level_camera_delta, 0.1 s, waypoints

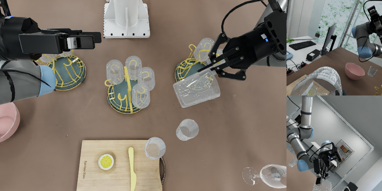R -65 276 235, 100 0 5, 4 -68 -73, 88. L 178 391 247, -87 36 -35, -46 -32 82, 7. Camera 815, 6 91 41, 100 -7 0

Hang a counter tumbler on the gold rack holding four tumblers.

R500501500501500500500 L416444511470523517493
